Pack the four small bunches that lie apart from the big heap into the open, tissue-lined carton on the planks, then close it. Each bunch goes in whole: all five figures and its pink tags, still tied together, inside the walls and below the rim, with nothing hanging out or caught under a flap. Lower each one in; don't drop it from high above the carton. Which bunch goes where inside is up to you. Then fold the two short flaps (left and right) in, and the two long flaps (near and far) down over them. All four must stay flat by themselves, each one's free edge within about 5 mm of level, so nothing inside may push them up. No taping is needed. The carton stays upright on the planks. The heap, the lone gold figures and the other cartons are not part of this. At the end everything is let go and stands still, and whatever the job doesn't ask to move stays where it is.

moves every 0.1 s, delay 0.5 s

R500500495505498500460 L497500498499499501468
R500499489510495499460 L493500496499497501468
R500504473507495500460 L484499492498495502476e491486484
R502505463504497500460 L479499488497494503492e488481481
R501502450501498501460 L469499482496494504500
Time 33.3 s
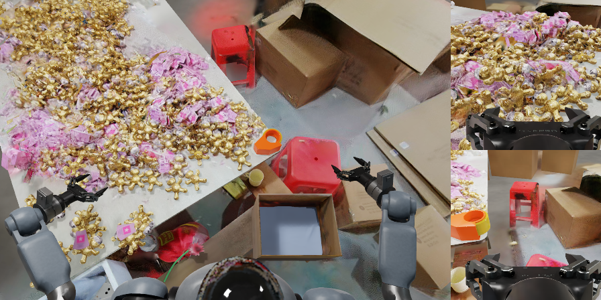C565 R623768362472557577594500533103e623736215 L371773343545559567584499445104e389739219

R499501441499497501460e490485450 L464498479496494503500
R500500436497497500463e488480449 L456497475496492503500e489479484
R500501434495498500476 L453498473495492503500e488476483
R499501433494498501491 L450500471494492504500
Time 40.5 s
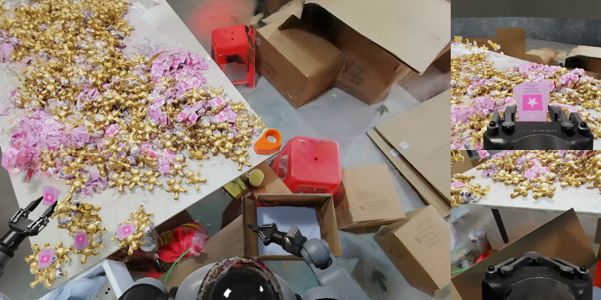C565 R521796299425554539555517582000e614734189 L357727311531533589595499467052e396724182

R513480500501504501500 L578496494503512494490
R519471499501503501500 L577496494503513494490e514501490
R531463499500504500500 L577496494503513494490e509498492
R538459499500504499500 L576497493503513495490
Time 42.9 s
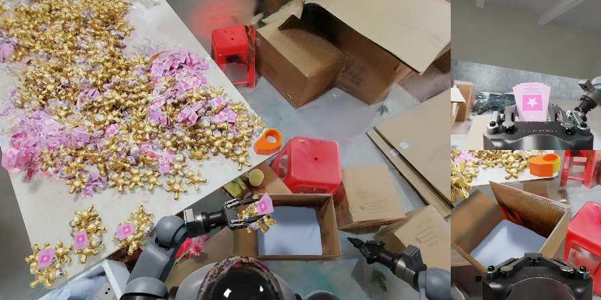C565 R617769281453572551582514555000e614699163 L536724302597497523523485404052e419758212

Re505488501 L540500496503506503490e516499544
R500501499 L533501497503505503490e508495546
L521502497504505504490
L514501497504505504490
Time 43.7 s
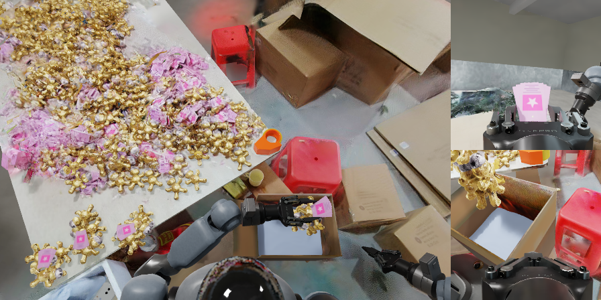C565 R626769275456575549584515553000e615693162 L579722299600502505506492401052e438765249

hold
hold
hold
hold
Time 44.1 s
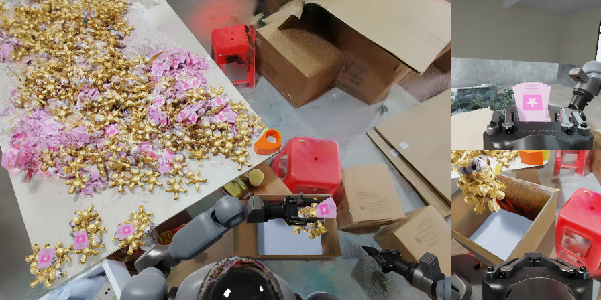C565 R626769275456575549584515552000e615692162 L581722299600505502503494400052e438763256

hold
hold
hold
hold
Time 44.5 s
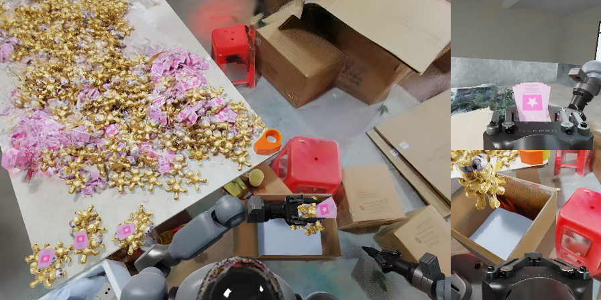C565 R626769275456576548584515553000e615692162 L581722299600505502503494400052e438763256

hold
hold
L500507499501502502490
L500513499502504505490
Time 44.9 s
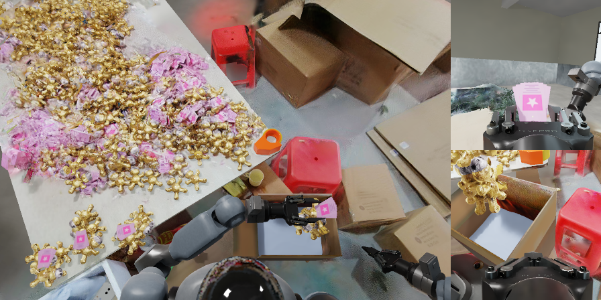C565 R626769275456576549584515553000e615692162 L581722299600504502502494400052e438763257

L500531500502504509490e483488525
L500543501501503511490e480486525
L499560502501502513490
L499566501500502513490
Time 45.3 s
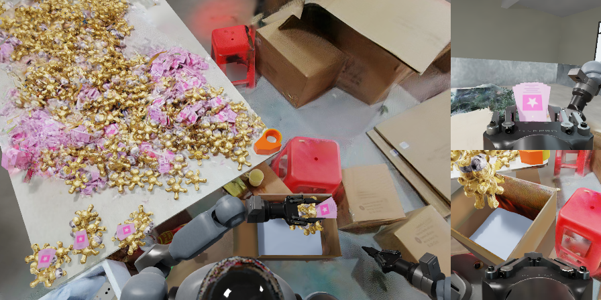C565 R626769275456576549584515553000e615692162 L582722298600505501502494400052e437763258

L499572500499502514490
L499571501500502514490e495493512
L495568501500502513490e494492514
L490565503500502513490
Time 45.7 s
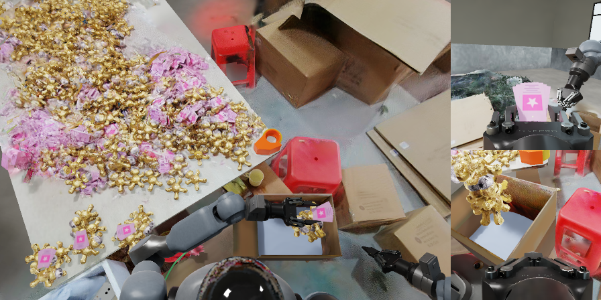C565 R626769275456576549584515553000e615692162 L582736298599517497497496400052e432759265

L479557503500503513490
L469549502500503513490
L459543504501502513490
L454539502500503512490
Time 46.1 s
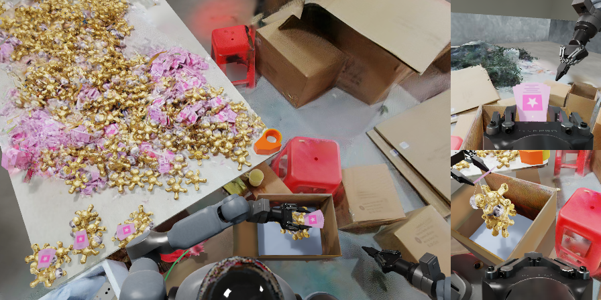C565 R626769275456576549584515553000e615692162 L581763298594535493495494400052e429757268

L455539502500503512490
L459541503501502512490
L472545501500502512490
L483548501500502512490e503495511
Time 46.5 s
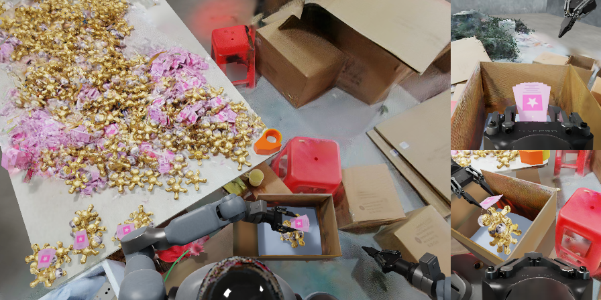C565 R626769275456576549584515553000e615692162 L572784298586550490493492401052e424753271

L499548500501502511490e517500514
L507548501501501510490
L512541500501502509490
L510538502501502509490
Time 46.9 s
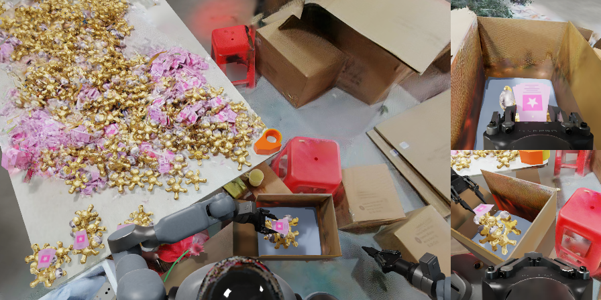C565 R626769275456576549584515553000e615692162 L556800298576564487490491401052e416749273

L507526502501502508490
L502519501500502507490
L499510501500501504490
L498506502
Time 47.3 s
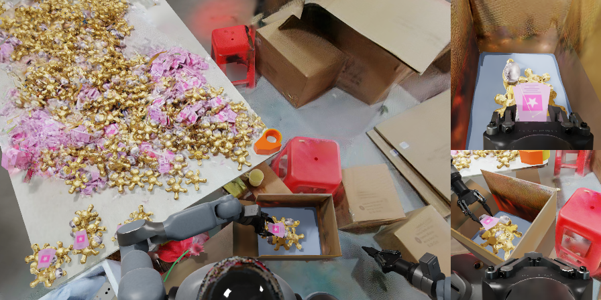C565 R626769275456576549584515553000e615692162 L557818298566573485488490401052e422749277

L497504500
L497503500
L497503500e499497503
L497503500
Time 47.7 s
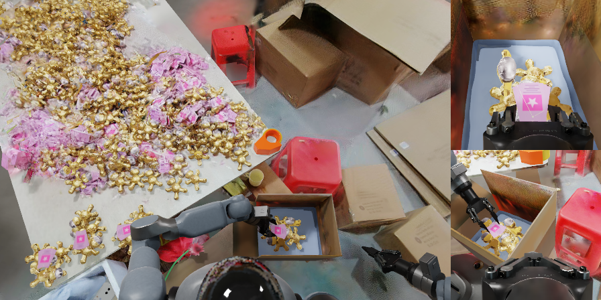C565 R626769275456575549584515553000e615692162 L560826298559579483486490401052e431750281

L497503501
L497503501
L497503501
L497503500
